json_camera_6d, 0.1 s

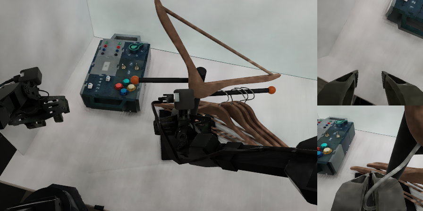R 63 12 754, 0 -42 91, 100 -2 -1, 0. L -314 46 743, -2 34 94, 97 -23 11, 40. Camera 835, 0 -57 -82
{"right": {"position": [0.063, 0.012, 0.754], "rotation": [-0.026, -0.907, -0.420, 1.000, -0.023, -0.010], "gripper": 0.000}, "left": {"position": [-0.314, 0.046, 0.743], "rotation": [-0.250, -0.912, 0.324, 0.968, -0.228, 0.106], "gripper": 0.040}}

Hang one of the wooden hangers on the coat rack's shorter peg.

{"right": {"position": [0.063, 0.012, 0.755], "rotation": [-0.027, -0.908, -0.419, 1.000, -0.025, -0.011], "gripper": 0.000}, "left": {"position": [-0.295, 0.034, 0.731], "rotation": [-0.410, -0.868, 0.281, 0.911, -0.402, 0.088], "gripper": 0.040}}
